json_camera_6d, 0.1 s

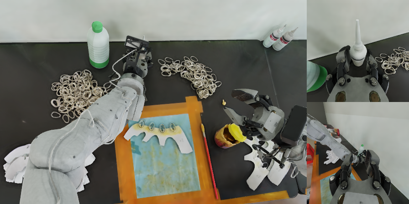R 171 -3 599, -85 -52 -8, 50 -84 20, 39. L -41 -184 952, 17 -79 59, 96 25 7, 42. Camera 885, 15 -34 -93
{"right": {"position": [0.171, -0.003, 0.599], "rotation": [0.171, -0.128, -0.977, 0.500, -0.843, 0.198], "gripper": 0.039}, "left": {"position": [-0.041, -0.184, 0.952], "rotation": [0.204, -0.562, -0.802, 0.965, 0.255, 0.067], "gripper": 0.042}}

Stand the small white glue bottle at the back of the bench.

{"right": {"position": [0.171, -0.003, 0.599], "rotation": [0.171, -0.129, -0.977, 0.500, -0.843, 0.199], "gripper": 0.040}, "left": {"position": [-0.043, -0.180, 0.956], "rotation": [0.205, -0.578, -0.790, 0.965, 0.254, 0.065], "gripper": 0.076}}
